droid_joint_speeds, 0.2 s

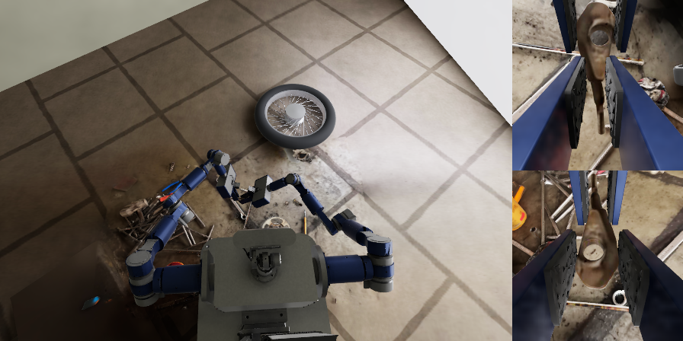R joints -58 93 61 -54 62 68 -60, 443 66 248, -2 77 -64, 95 -19 -25, 27. L joints -141 -99 143 -43 -58 88 59, 453 102 258, -30 -28 -91, -95 18 25, 12. Camera -140 31 1600, 49 -3 -87, -6 -100 0

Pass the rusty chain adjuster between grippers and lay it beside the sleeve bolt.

[0.00, 0.00, 0.00, 0.00, 0.00, 0.01, -0.02, 1.00, 0.01, 0.00, 0.00, -0.01, 0.00, 0.00, -0.01, 1.00]
